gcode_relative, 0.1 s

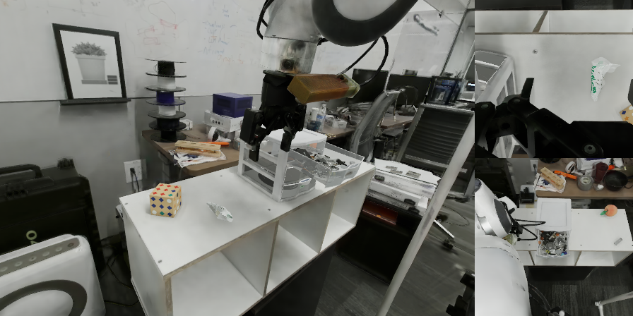R 570 199 185, 8 -5 -100, 1 100 -5, 88. Camera 271 538 365, 70 -59 -39, -62 -78 8

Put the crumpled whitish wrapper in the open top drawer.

G91 G1 X6.5 Y3.8 Z-9.0 A0.2 B0.3 C-0.2 S77.7
